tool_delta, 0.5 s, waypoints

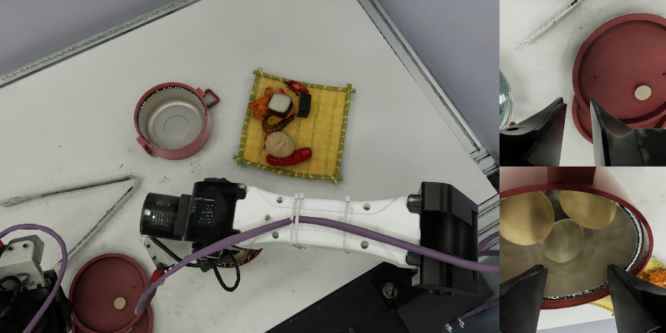R -22 684 102, -6 99 12, -49 -13 86, 59. L -313 694 -52, -8 90 42, 98 -1 20, 24. Camera 775, 1 96 27, 100 -1 0

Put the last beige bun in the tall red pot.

R449534434500505539499 L500500500500500500499
